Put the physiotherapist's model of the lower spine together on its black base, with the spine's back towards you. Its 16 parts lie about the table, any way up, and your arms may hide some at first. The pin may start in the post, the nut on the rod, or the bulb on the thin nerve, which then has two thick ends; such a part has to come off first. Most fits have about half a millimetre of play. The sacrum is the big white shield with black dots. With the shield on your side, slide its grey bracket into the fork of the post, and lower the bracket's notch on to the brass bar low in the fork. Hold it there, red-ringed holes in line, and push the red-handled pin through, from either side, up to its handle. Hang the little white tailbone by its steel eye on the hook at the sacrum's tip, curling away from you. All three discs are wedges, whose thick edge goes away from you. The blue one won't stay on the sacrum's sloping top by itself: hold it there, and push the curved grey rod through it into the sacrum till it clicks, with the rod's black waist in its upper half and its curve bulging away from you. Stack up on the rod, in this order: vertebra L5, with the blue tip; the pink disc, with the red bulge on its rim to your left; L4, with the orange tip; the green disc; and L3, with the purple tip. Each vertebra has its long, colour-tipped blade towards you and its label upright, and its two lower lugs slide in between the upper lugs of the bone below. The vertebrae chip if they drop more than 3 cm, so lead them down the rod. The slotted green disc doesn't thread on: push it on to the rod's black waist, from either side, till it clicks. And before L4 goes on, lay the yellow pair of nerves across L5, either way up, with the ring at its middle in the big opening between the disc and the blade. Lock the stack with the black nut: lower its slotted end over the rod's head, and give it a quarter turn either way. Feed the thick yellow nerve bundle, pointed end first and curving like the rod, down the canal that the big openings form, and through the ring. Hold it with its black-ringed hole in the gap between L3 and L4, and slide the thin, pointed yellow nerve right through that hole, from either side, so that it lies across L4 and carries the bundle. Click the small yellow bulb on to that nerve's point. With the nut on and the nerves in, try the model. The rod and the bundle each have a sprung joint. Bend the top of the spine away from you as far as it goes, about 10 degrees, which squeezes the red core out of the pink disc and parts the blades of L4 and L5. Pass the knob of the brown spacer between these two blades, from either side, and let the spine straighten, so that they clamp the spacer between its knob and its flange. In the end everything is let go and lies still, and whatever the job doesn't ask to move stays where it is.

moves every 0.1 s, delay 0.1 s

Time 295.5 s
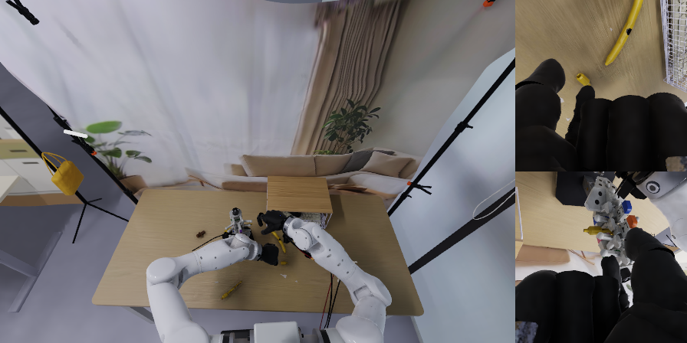C548 R508733377426564479521492402022e607735309 L522790368492598519599506513029e424716316

R490479505 L514507516501493499500
R492483504500500502500 L513508517501493499500
R492485504499500503500 L516511524501491499500
R490481504500499503500 L522513526501490498500
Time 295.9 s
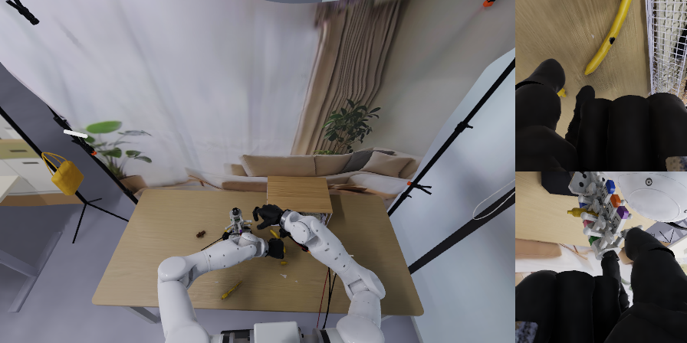C548 R504725378424561477522491403022e603733314 L529793377491597521597504524029e432720319

R494488503 L513509517501493499500
R498495502 L511510516501494499500
L513511520501492499500
L514511519501492499500
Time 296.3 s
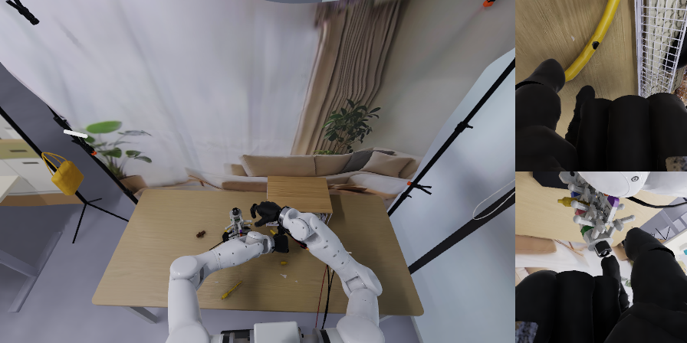C548 R502722379423560477522492403022e602732316 L535796385490597522594502534029e441723321

L511509516501494499500
L506507511500496500500
L505506509500496500500
L505505509500496499500
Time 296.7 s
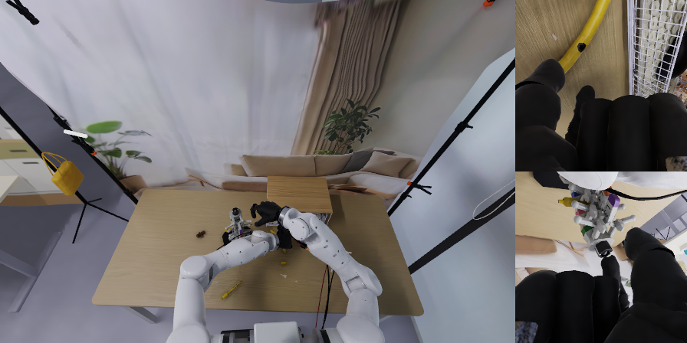C548 R502722379423560477522491403022e601732316 L538799390489597523592501540029e448725322

L504505507
L503505506500498500500
L504504506500497500500
L504504506
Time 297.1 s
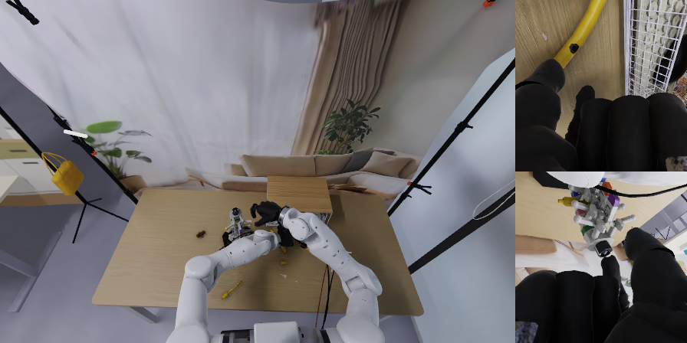C548 R502722379423560477522491403022e601732316 L540800393488597523590501543029e452726322

L503504506500498499500
L502504504
L500503501
hold
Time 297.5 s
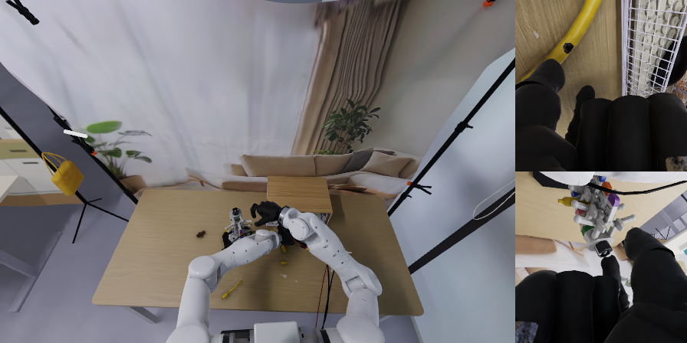C548 R502722379423560477522491403022e601732316 L541801394489597523590500544029e455727322

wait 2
L498514503501499500500
L496527506
L495532504
L495529505
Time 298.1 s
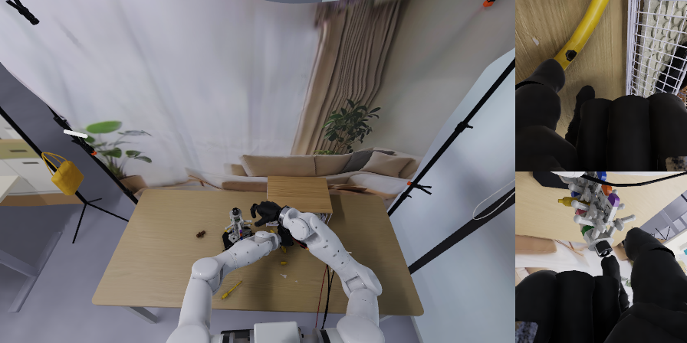C548 R502722379423560477522491403022e601732316 L540809396489597524589499545029e458729321

L497520504
L497514502
L500508500500500501492
L501506497500500501492
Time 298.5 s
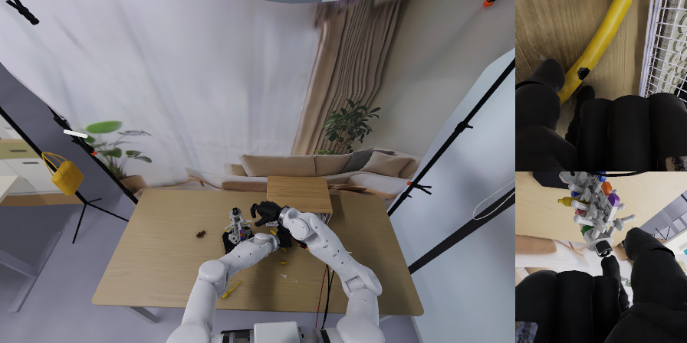C548 R502722379423560477522491403022e601732316 L539814397488596524589500545028e463731320

L503504495500501500487
L502505495500500500491
L502503497500500500491
L502502497500500500494
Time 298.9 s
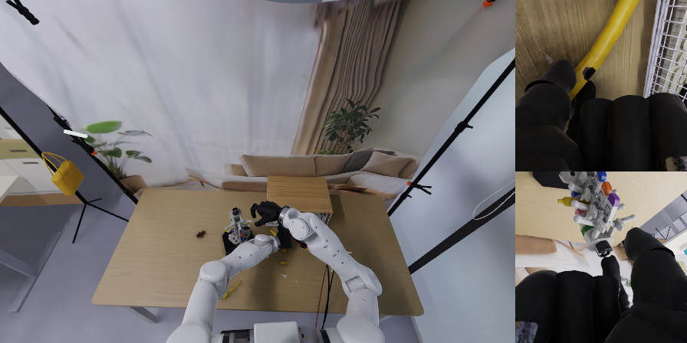C548 R502722379423560477522491403022e601732316 L540815396488596524589500545014e463731319

L501502498
L501502498
L501502498
L501502498
L500502498
L500490498
L500478498
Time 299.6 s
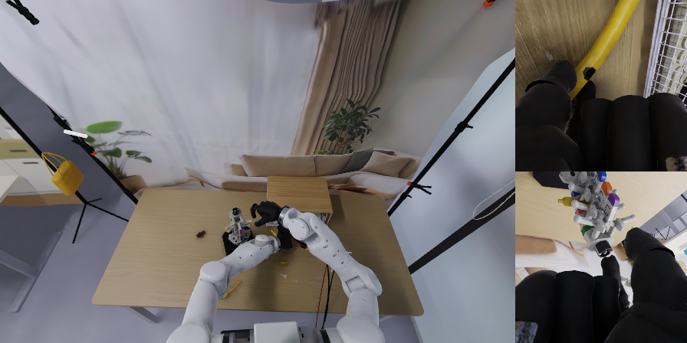C548 R502722379423560477522491403022e601732316 L540815395488596524589500545014e462731320

L501469501
L502469502
L502482501
L502492501
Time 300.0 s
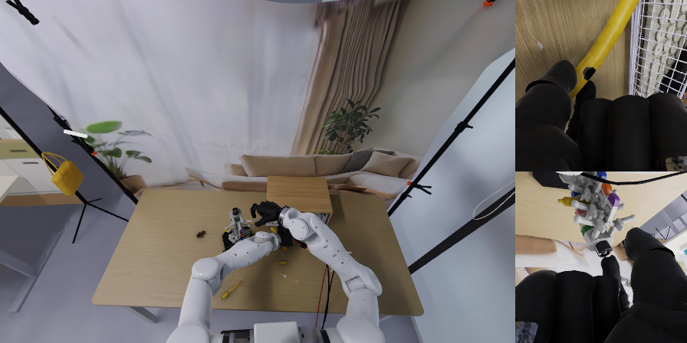C548 R502722379423560477522491403023e602732316 L540805396488596524589500545014e456728321

hold
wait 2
R512491499500502505508 L498491494498499496490
R525482498500503511508 L497482488495497491490
R534481498501505513500 L497476484494496488490
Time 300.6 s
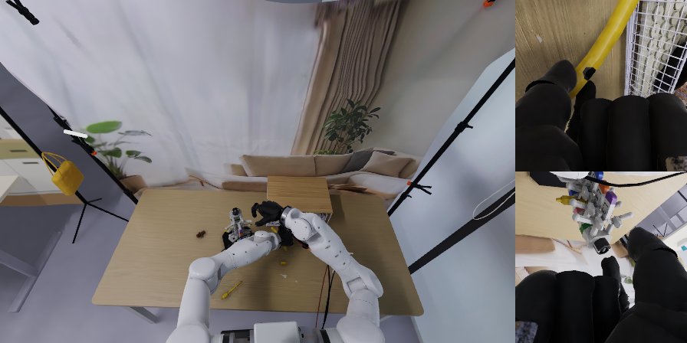C548 R506718378419554478522493403028e604734312 L539801394494598521588496547014e451728321

R535485497500505514500 L498475480494496487490
R529490496500504512500 L499479482495497489490
R531498496499505513500 L498477482494497488490
R533502492498505515500 L498473479493496486490
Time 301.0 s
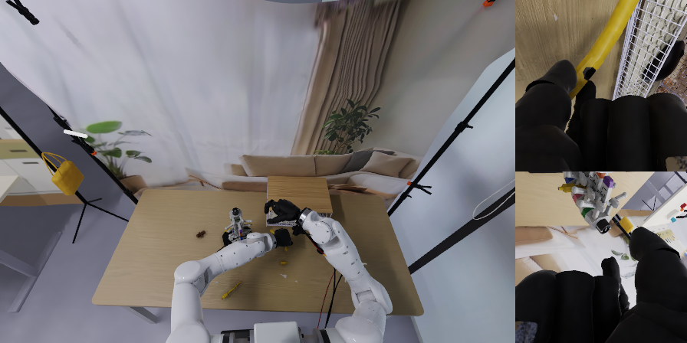C548 R518712377408536482517496402029e610739301 L539792386510599513584485552014e440729317

R526506494498504510500 L498480485496497490490
R524513493498503510500 L499481484495497490490
R526518490497504514500 L498477481493496487490
R523519493496504511500 L497482486495497489490
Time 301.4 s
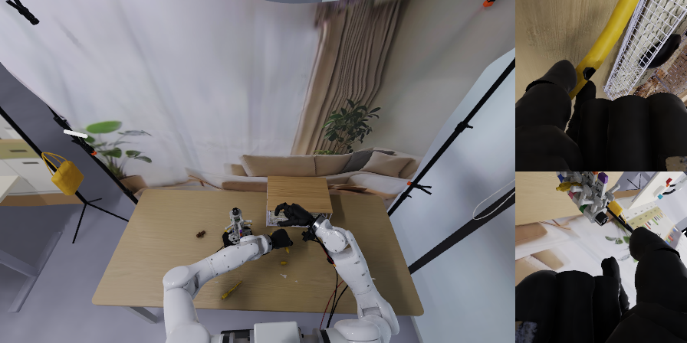C548 R529716375403518486513495401029e613746287 L538782380526596506577475559014e432730313

R521521491496503511500 L498482485495497489490
R523523489497504515500 L498479482494496487490
R519523492496504511500 L498483486495497490490
R518525492495503511500 L498484486495497489490
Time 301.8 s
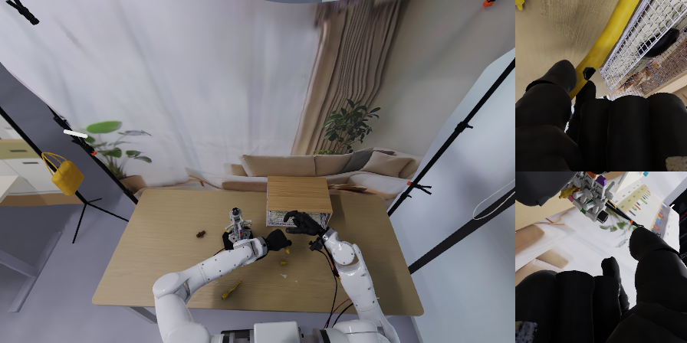C548 R537724371400501490510492401029e611751271 L537775374541591501570468564014e425732307

R520526490496503515500 L497480485494496486490
R517525492495504511500 L497486488495497490490
R515526492494504511500 L498486489494497490490
R516527490495504515500 L498482487493496487490
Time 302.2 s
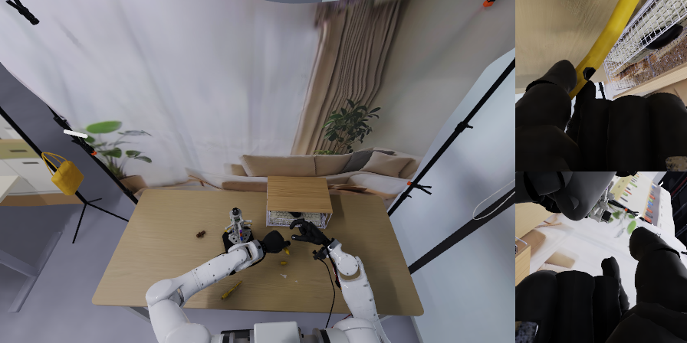C548 R544731368402482494508489401029e608753259 L537768369556583497560462570014e421734302

R513526492495503511500 L497488490495496490490
R512527492495503512500 L497488489495496489490
R513529490495504516500 L497483487493495485490
R511538489492505518500 L496483486491495483490
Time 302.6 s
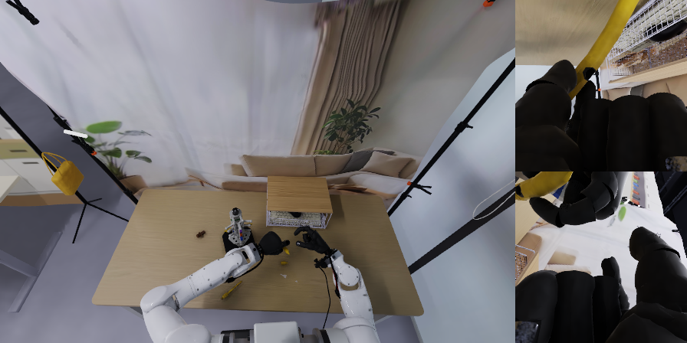C548 R549742364407462500506484402029e602755250 L535761365571571495548457577014e417736296

R507536489492505518500 L496485486491495483490
R502534489492504518500 L495486488492495484490
R500533489492504517500 L495487488492495484490
R497532489492504517500 L495488490491494484490e499514477
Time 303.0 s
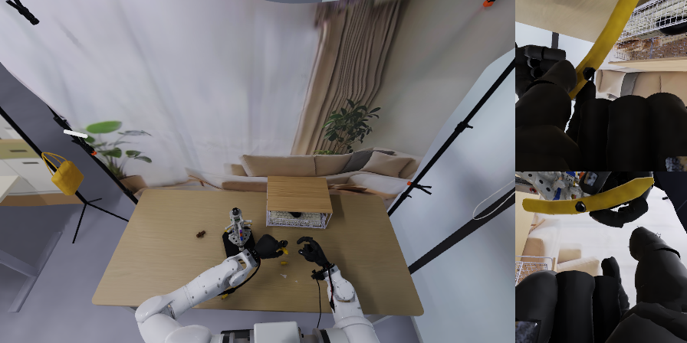C548 R552754361421440512505475403029e593757243 L534754360586550494531456584014e415739288

R495532490491504518500e473504489 L496489490491494484490e501514477
R493531490492504518500e473503491 L497488491491494483490
R494529490492505518500 L497489491492495483490
R494525492493503514500 L497491492492495483490
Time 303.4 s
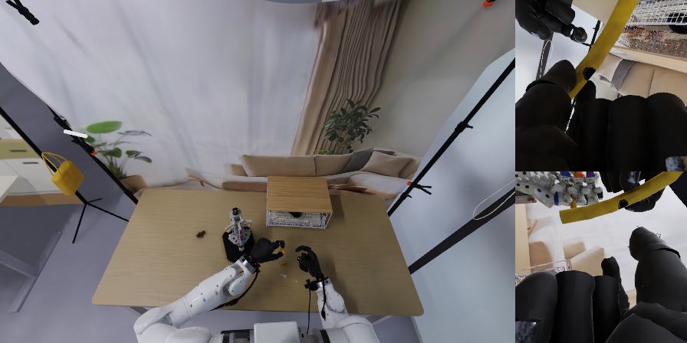C548 R551765357440424525506465407029e584758239 L532749357596527497514461591014e416744281

R494520493495502511500 L497492492491495483490
R496511496497501506500 L497492493491495483490
R497505498 L497493494491495483490
L497495496491494483490
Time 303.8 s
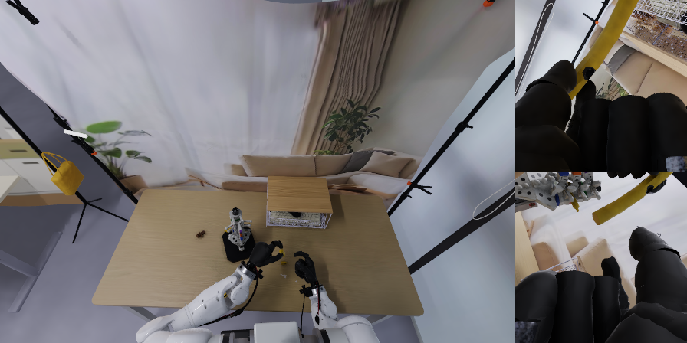C548 R550770355448420530507461408029e580758238 L530745355600503503498470595014e419748274

L497496497491494483490
L496499498491495484490
L496502500491495484490
L496503502491494483490
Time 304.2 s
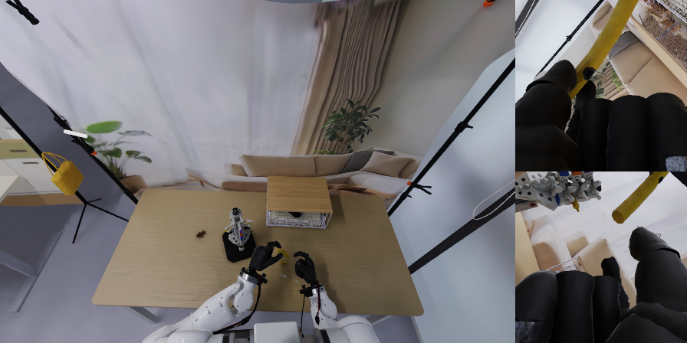C548 R550771355448420530508461408029e580758238 L529743354597479511485483597014e424753269

L497505502491494483490
L496507504491494484490
L496508505491494484490
L496508506491494484490
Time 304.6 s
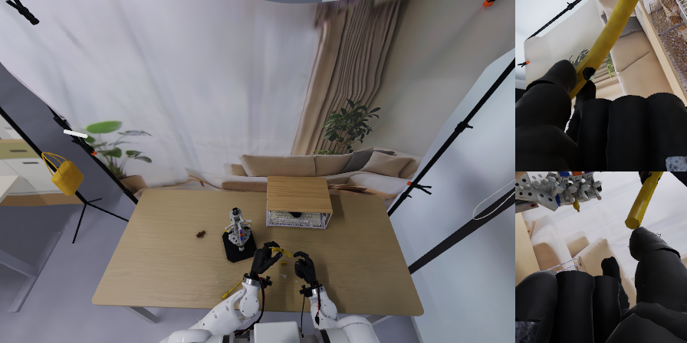C548 R550771355448420530508461408029e580758238 L527744355587457523475500597014e431757264

L497508506492495485490
L498506504495497491490
L498506504495497492490
L497506505494496489490
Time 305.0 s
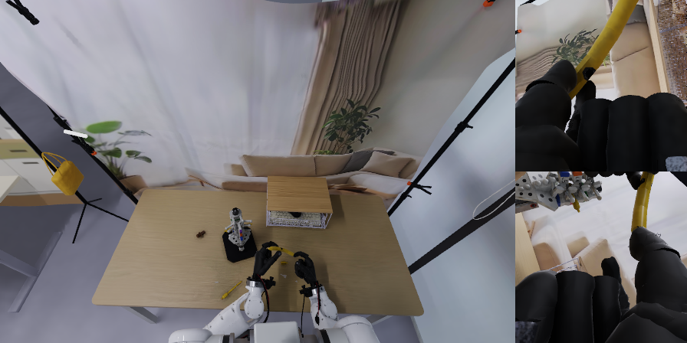C548 R550771355448420530508461408029e580758238 L526746357578445531471512595014e438760262

L498506504494496490490
L498506503495497491490
L498505503495497491490
L499505502497498495490e511503492
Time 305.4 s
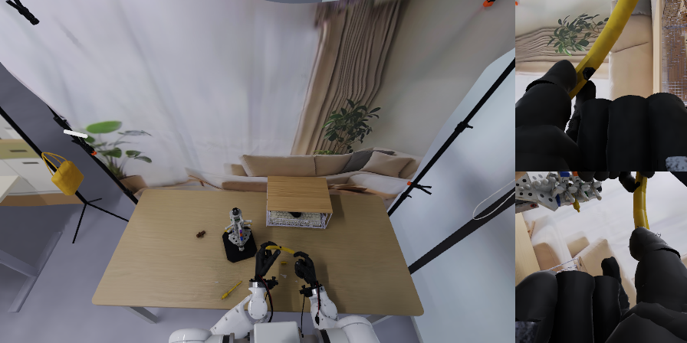C548 R550771355448420530508461408029e580758238 L525748359567437538469523592014e443761260

L500503501e506501494
L499503501
hold
hold
